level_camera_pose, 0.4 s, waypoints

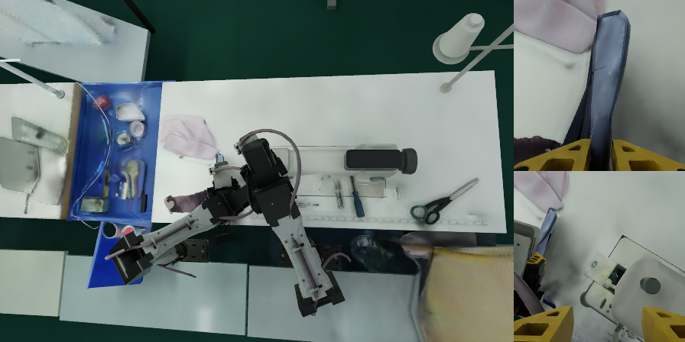R -119 844 139, -30 86 42, 86 5 51, 36. L -263 1039 115, -28 77 58, 96 17 24, 9. Camera 1151, -14 98 14, 99 14 0
R470711285470586542586505551036 L434760279472577558596517524009

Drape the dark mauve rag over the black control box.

L429741280481570569598513514000
